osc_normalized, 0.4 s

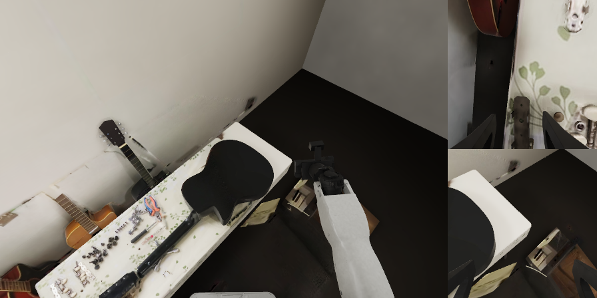R 595 -280 390, 78 -6 -63, 3 -99 13, 89. L 47 683 31, 17 27 -95, 80 -60 -3, 42. Base. Camera 157 57 1126, 56 -1 -83, -1 -100 1

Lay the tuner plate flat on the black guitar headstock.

[0.000, 0.000, 0.000, 0.000, 0.000, 0.000, -0.98, -0.002, 0.000, -0.055, -0.001, 0.001, 0.002, 0.06, 0.000, 0.000, 0.000]
